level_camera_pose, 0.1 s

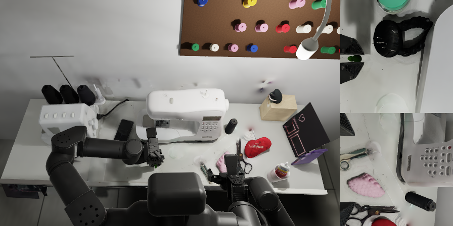R 257 1077 268, -3 82 58, 100 -3 9, 108. L -57 1195 318, 0 100 0, 99 0 15, 15. Camera 1243, 1 89 46, 100 -1 0
R564769317497582558600497509108 L486799330500600500599500515015

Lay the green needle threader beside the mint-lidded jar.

L477799328500600500599500511000
